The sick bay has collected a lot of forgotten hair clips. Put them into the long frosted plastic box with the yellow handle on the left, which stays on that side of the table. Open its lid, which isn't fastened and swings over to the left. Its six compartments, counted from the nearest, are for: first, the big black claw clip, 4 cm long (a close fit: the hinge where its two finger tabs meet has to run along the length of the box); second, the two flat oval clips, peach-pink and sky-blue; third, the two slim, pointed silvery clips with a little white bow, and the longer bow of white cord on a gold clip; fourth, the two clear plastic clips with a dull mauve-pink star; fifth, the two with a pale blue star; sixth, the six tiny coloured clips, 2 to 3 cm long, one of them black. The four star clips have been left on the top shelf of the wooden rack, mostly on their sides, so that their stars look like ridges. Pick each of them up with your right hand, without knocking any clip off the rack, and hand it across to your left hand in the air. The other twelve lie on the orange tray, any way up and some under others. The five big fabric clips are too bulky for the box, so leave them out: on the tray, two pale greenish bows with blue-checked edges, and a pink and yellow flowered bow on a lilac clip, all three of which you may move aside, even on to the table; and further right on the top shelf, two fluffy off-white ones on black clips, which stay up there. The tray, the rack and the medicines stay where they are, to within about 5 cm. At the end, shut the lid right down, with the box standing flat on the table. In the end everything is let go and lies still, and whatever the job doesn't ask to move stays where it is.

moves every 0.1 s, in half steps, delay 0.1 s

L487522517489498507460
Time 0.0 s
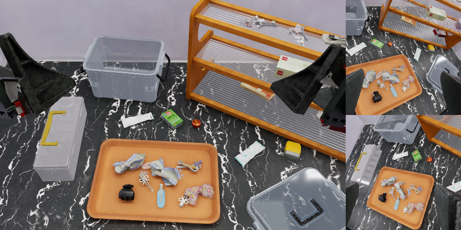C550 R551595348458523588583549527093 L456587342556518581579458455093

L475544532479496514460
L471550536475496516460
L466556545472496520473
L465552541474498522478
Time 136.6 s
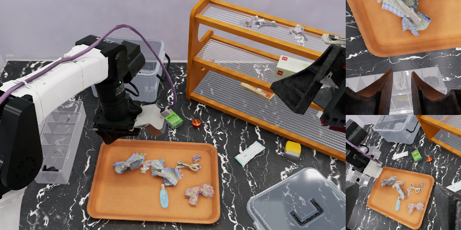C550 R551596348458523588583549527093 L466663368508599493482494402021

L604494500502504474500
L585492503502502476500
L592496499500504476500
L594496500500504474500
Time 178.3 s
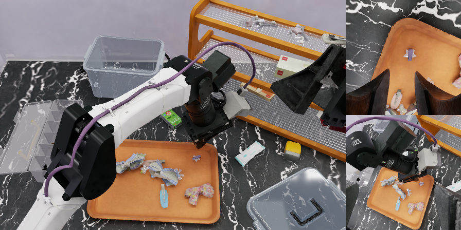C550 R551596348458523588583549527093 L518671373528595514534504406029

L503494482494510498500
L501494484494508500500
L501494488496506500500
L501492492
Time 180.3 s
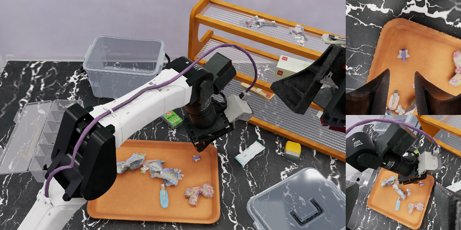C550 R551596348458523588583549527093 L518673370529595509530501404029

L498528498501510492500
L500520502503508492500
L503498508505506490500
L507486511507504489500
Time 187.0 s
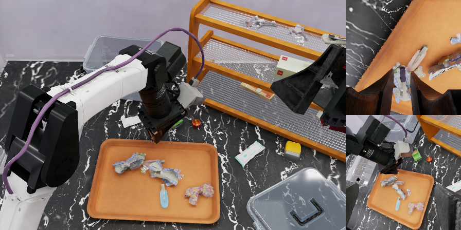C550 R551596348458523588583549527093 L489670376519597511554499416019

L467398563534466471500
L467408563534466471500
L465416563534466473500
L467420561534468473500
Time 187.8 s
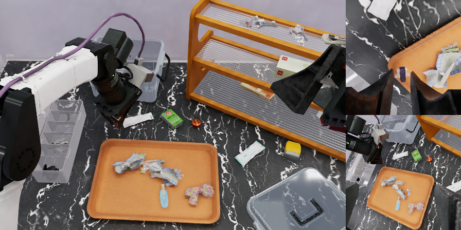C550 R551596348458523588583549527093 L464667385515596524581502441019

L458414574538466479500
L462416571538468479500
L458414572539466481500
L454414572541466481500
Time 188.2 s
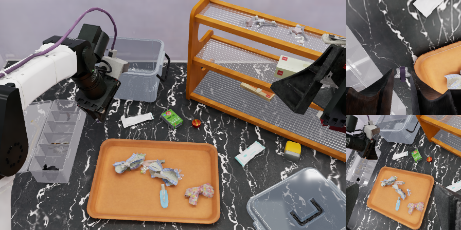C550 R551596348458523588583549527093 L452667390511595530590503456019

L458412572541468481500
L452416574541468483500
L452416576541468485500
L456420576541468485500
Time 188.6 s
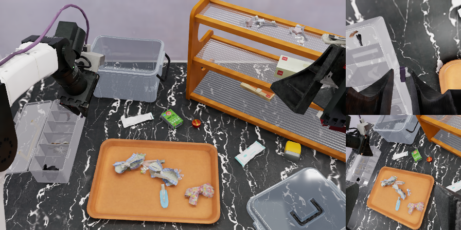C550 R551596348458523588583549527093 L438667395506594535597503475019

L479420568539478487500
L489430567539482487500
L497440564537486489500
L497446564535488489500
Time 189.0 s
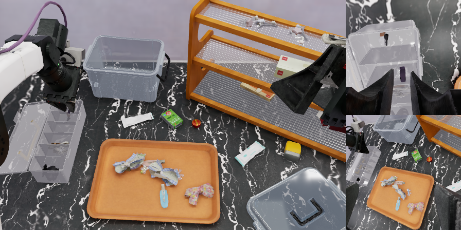C550 R551596348458523588583549527093 L431667398502592538599503487019

L495450561533488489500
L497454558531490489500
L503456556531492489500
L506460552529494492500
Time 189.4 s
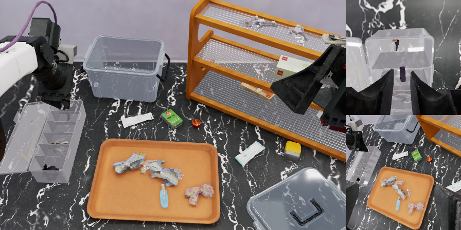C550 R551596348458523588583549527093 L427667400500591542600503493019

L508462552527496492500
L506460554527496492500
L506460554527496492500
L510454551529496492500
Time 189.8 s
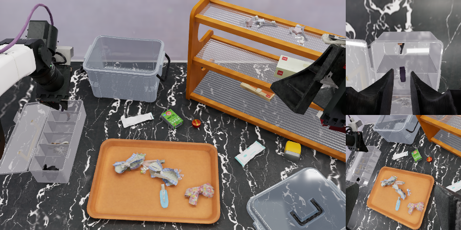C550 R551596348458523588583549527093 L425669401499591542600503497019

L512452551529498492500
L514452551530500494500
L514452551528500494500
L514452549528500494500
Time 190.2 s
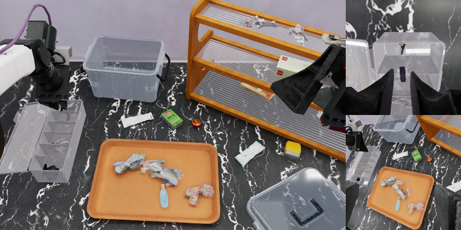C550 R551596348458523588583549527093 L425669401499591542600502498019

L514452549528500494500
L514452547528500494500
L513456541524502494500
L512460529518502495500
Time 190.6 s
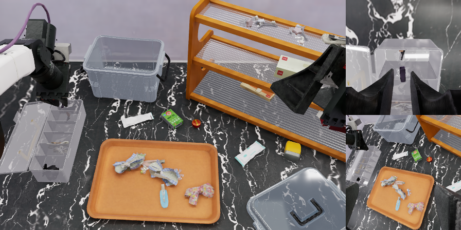C550 R551596348458523588583549527093 L425668404499588547600502499019

L512464519514502497500
L511468511510502497500
L509470507508502497500
L508474505506502498500
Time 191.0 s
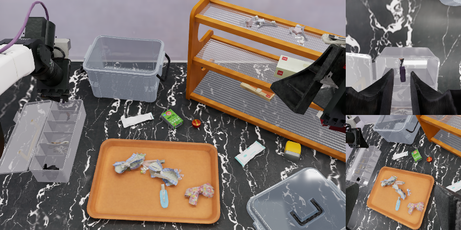C550 R551596348458523588583549527093 L425666407499586551600501499019

L506484504
L504494502
L502504498
L502506498
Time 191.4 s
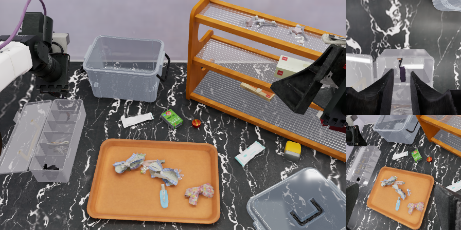C550 R551596348458523588583549527093 L426663407501584554600500499019

L500506498
L500504498
L498504498
L500504498
L500506496
L500506496
L500506496
L499524492
L501542490496502500500
L501556490
L501564490
L502562496
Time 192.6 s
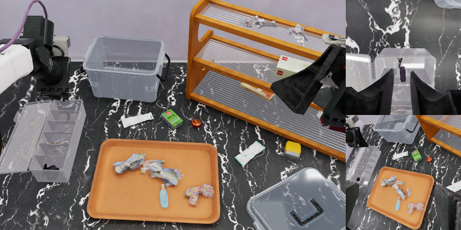C550 R551596348458523588583549527093 L426666406501585552600500499019

L500562502
L500558504
L500558504
L500554502
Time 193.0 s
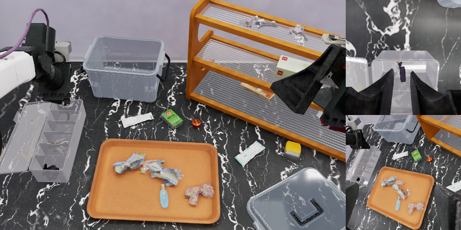C550 R551596348458523588583549527093 L426669407501584555600500499019

L500552498494502500500
L500548494492502501514
L501546492492502501507
L501544492492502501505
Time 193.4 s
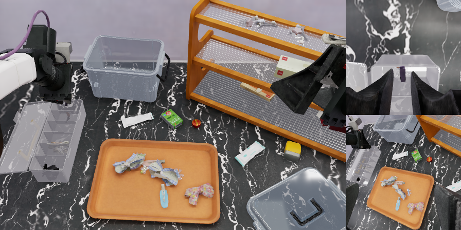C550 R551596348458523588583549527093 L426670408501583555600500499029

L501544492492502501500
L499542490492502501500
L499530490
L500510496
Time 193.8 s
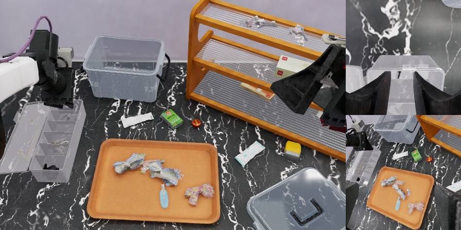C550 R551596348458523588583549527093 L426675407501585552600500499026

hold
L500496500
L500488504
L500480506
L501462508
L499444508
L499428508
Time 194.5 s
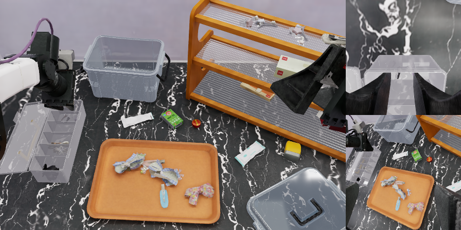C550 R551596348458523588583549527093 L426674407501586552600500498026

L498422504
L507406491500506502514
L514386481498510502514
L533404465498526504510
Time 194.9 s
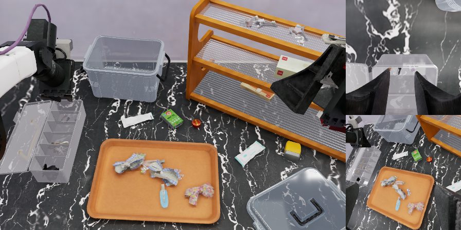C550 R551596348458523588583549527093 L426667408501586551600500497039

L552422452498540506500
L569448438499552508500
L575468434497558508500
L573480434495560508500
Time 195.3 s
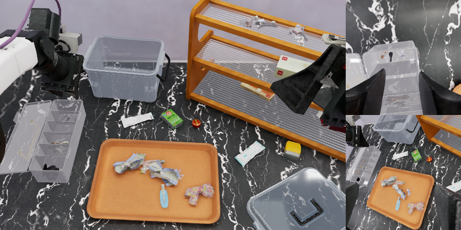C550 R551596348458523588583549527093 L435660402509587549597503477040

L569484438495560508500
L565482439497560508500
L567480438497560508500
L567478438499560508500
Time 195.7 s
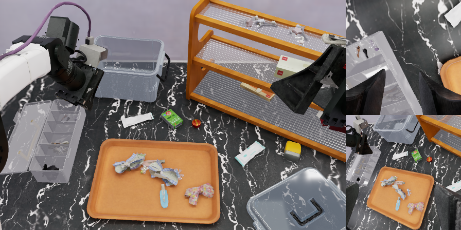C550 R551596348458523588583549527093 L444663396517589542588505454040

L569476438499560508500
L567480436497560508500
L567480434496560506500
L565482435496560506500
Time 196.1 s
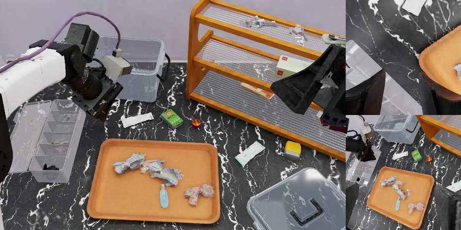C550 R551596348458523588583549527093 L456663388525591533569507428040

L563482433495560506500
L563482433495560506500
L565482433495560506500
L565484433495560506500
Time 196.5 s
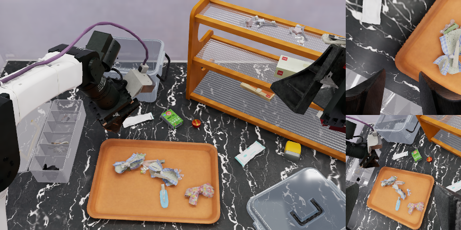C550 R551596348458523588583549527093 L467665380529593522545507411040

L563486433495560506500
L563488435493560507500
L561490437493560507500
L563492439491560509500
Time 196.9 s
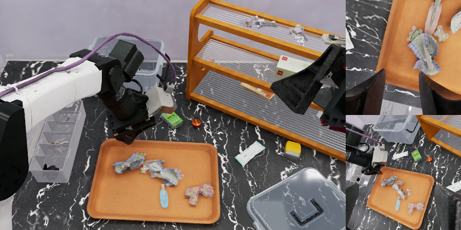C550 R551596348458523588583549527093 L477665372530595512517507402040

L563498441491558509500
L542500454491542507500
L534502455491538507500
L529498460490534505500
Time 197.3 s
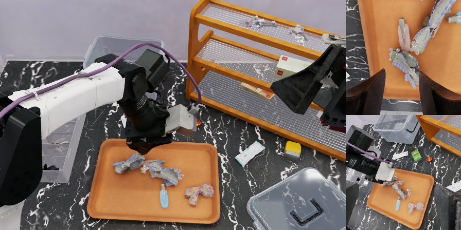C550 R551596348458523588583549527093 L487667365529596502492505400040

L533494463492534505500
L526494470492526505500
L525494468492524505500
L518494470490522505500
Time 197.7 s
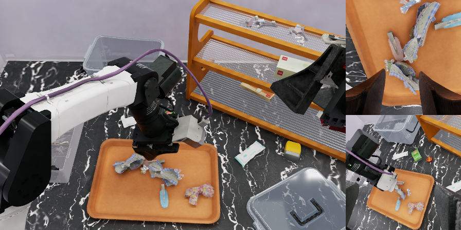C550 R551596348458523588583549527093 L491667362527596498478504402040

L516494473492520503500
L514494475492518503500
L516494473492516503500
L516494473490516503500
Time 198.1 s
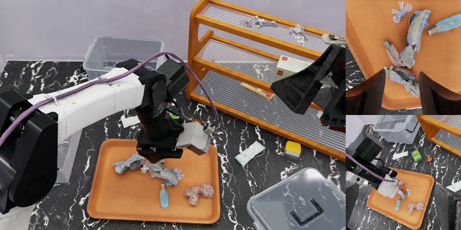C550 R551596348458523588583549527093 L493668360525597495470503405040

L516492475492516503500
L512492477492514503500
L506490479492510503500
L503490484492506503500
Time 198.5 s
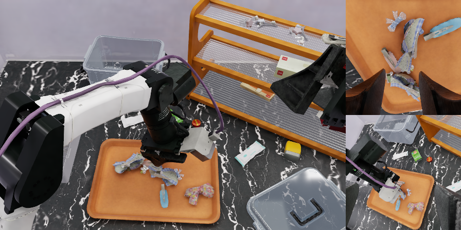C550 R551596348458523588583549527093 L495668359524597493465502406040

L499490486492502503500
L499492486492502503500
L499490486492502501500
L499492488
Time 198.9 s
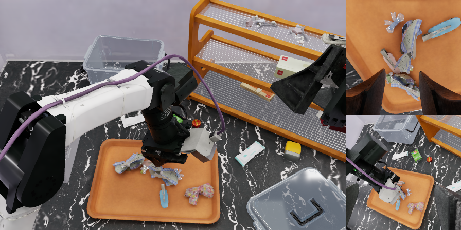C550 R551596348458523588583549527093 L496668358523597492464501407040

L499494488
L499498492
hold
hold
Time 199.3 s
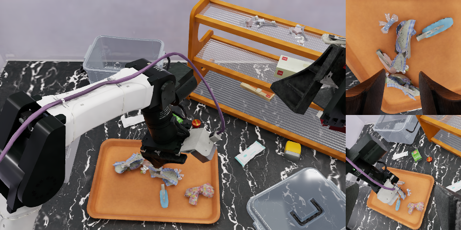C550 R551596348458523588583549527093 L495667356523597489463498407040

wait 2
L500524502504500506500
L502544502507500507500
L500548502507498509500
L492560503507498511500
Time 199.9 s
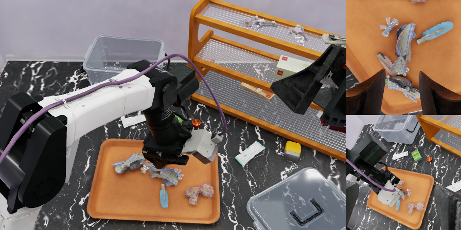C550 R551596348458523588583549527093 L497669355523597489461499408040

L489558509507496511500
L487548511507494509500
L487542511507494507500
L487538509505494508500
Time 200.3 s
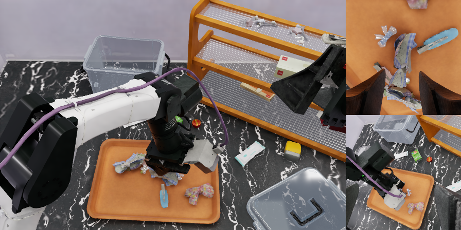C550 R551596348458523588583549527093 L497675356521597490461499408040

L486538505505494508500
L486534505505494508500
L484528503503494508500
L486522503503494508500
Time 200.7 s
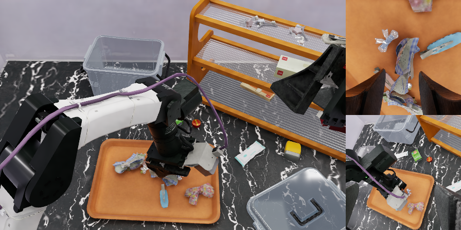C550 R551596348458523588583549527093 L497678356521597490461499408040

L486524505503494508500
L486528503503494508500
L484530503503494508500
L484532501503494508500
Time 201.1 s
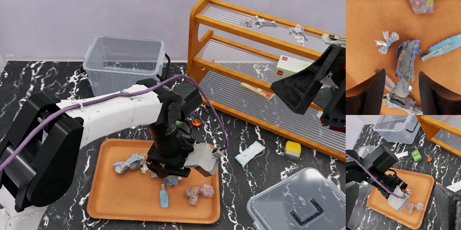C550 R551596348458523588583549527093 L498679356521597490461499408040

L484528501503494508500
L484524503503494508500
L484522503503494508494
L484520501503494508494
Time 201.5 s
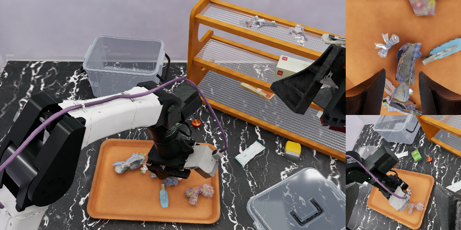C550 R551596348458523588583549527093 L498680356521597490461499408038

L482518501503494508489
L482518499503494508489
L484514501503494508489
L490508503502496504489
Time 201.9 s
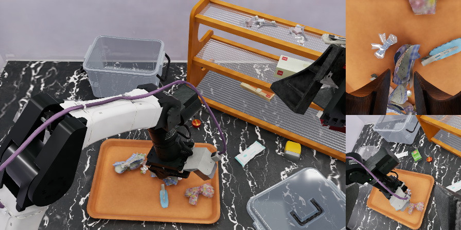C550 R551596348458523588583549527093 L496682356519598491462499408025

L494504502502496502489
L494504502500498502489
L496502500500500502489
L496502500500500502494
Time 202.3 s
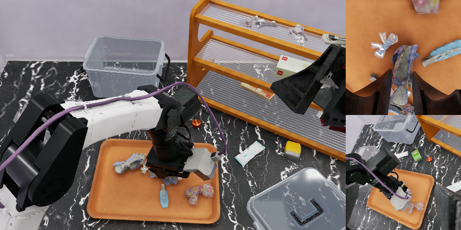C550 R551596348458523588583549527093 L496682356519598492463500407023

L498502498500500502494
L496502498500500502494
L498502498500500500504
hold
hold
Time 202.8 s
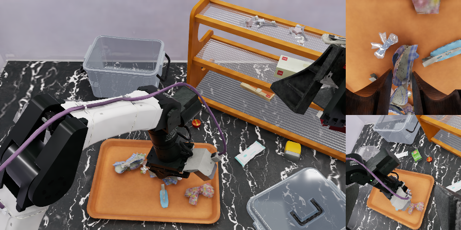C550 R551596348458523588583549527093 L496682356519598492463500407023

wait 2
L500482498
L500466500
L494438495
L489410493500496500500
L472410478502492498500
L457412469505488494500
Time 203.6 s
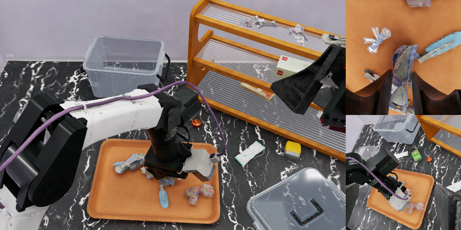C550 R551596348458523588583549527093 L494680354514598490464496407023

L440426457507484491500
L430444453505480492500
L454460476505484490500
L458472481507482489500
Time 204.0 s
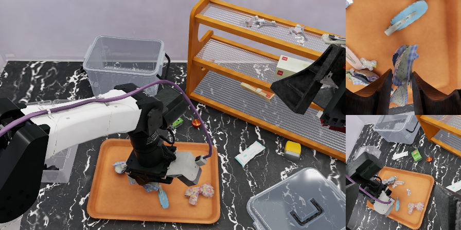C550 R551596348458523588583549527093 L484673346514599491469496405023

L458478479507482489500
L466478481507486489500
L475486490509488489500
L488500501511490487500
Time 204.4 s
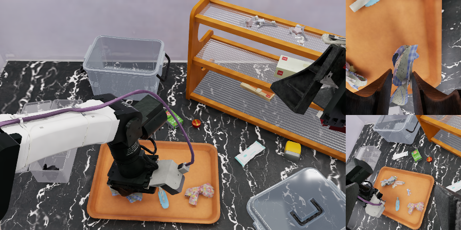C550 R551596348458523588583549527093 L475674340515599492477496403023

L494524504507492489500
L501534508507494489500
L514528521509496489500
L518526523509498489500
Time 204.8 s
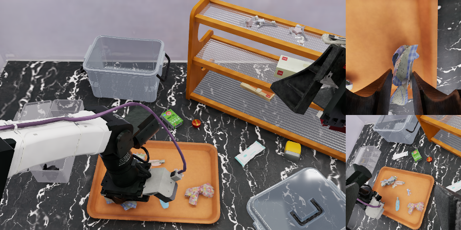C550 R551596348458523588583549527093 L472680338515599492479496402023

L518514521507498489500
L516506519505498492500
L513500515503498492514
L513500515503498492514
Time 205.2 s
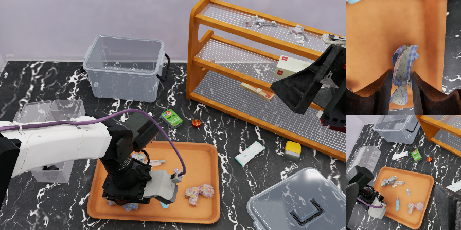C550 R551596348458523588583549527093 L472682339516598495479498402024

L513498515503498492512
L511496511502498494500
L509494509
L506494505
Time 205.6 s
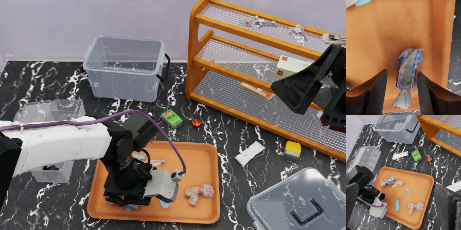C550 R551596348458523588583549527093 L473683340518598496480500402036

L508494503
L508474503
L510454501
L512418503500494496494
